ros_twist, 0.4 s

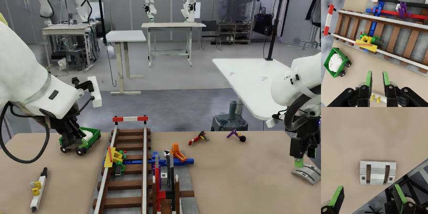R 520 -503 53, -21 -10 -97, 60 -80 -5, 83. L 412 181 217, 46 -22 -86, -85 -40 -35, 20. Camera -108 -34 557, 90 1 -43, 1 -100 -1

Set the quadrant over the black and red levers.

right_twist: {linear: {x: 0.012, y: -0.028, z: -0.003}, angular: {x: -0.10, y: 0.02, z: -0.05}}
right_gripper: {position: 0.083}
left_twist: {linear: {x: 0.021, y: 0.069, z: 0.012}, angular: {x: -0.37, y: 0.29, z: 0.54}}
left_gripper: {position: 0.020}
